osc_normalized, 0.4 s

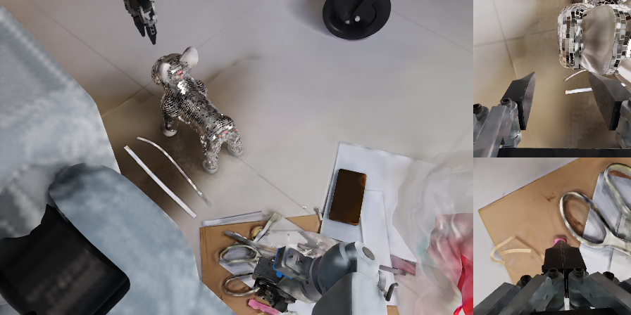R 249 -199 74, -24 43 -87, 88 48 0, 0. L 458 426 249, -1 -17 -98, -5 -98 17, 49. Camera -18 -425 1108, 38 41 -83, 74 -67 0

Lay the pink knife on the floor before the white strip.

[0.012, -0.022, -0.013, -0.062, -0.023, 0.001, 0.51, 0.000, 0.000, 0.000, 0.000, 0.000, 0.000, 0.02]
